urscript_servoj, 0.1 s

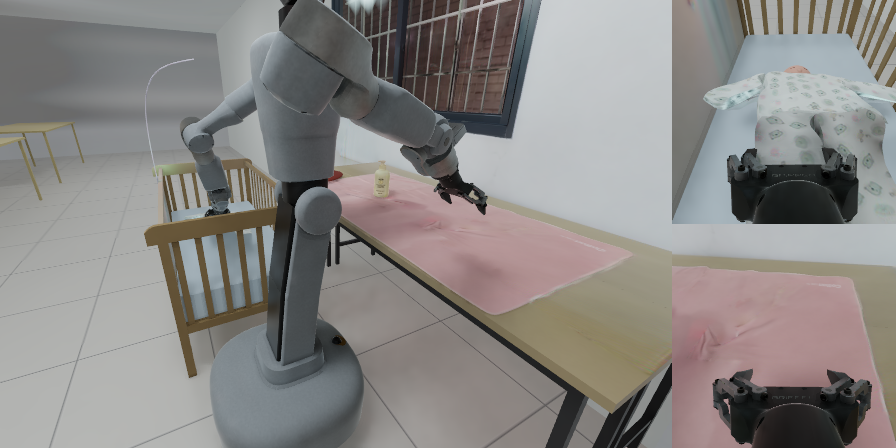R joints -150 30 83 139 73 -26 14, 336 -354 170, 70 10 -70, 14 -99 -1, 101. L joints 125 -77 -68 -66 -81 -7 -12, -223 746 -157, -4 73 -68, 100 4 -1, 80. Camera -343 -915 451, 41 83 -38, 90 -44 0
servoj([-2.6252, 0.5323, 1.4426, 2.4182, 1.2746, -0.4568, 0.2528]) # right
rq_move(2) # right
servoj([2.1878, -1.3464, -1.1827, -1.1440, -1.4169, -0.1276, -0.2141]) # left
rq_move(54) # left

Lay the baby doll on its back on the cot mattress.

rq_move(1) # right
servoj([2.1601, -1.3337, -1.1007, -1.0957, -1.4538, -0.1729, -0.1896]) # left
rq_move(157) # left
